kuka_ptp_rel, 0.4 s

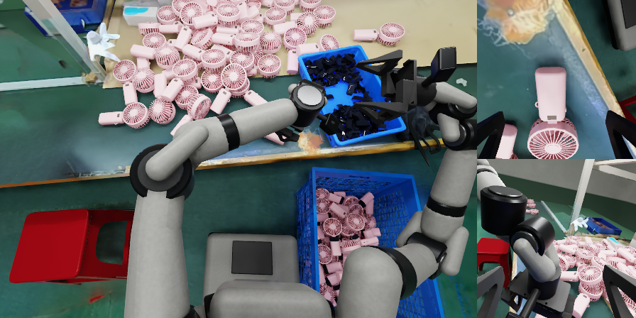R joints -17 47 27 -116 59 29 -81, 447 -196 310, 11 99 5, 97 -11 21, 88. L joints -94 9 -72 -81 4 39 -85, 462 -86 108, 3 7 -100, -91 42 0, 89. Camera 124 47 678, 38 2 -93, 3 -100 -2

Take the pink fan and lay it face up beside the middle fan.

R: GRIP(90.0)
L: PTP_REL {A1 -5.08, A2 0.08, A3 -1.16, A4 1.53, A5 5.33, A6 -1.62, A7 0.06}
L: GRIP(90.0)
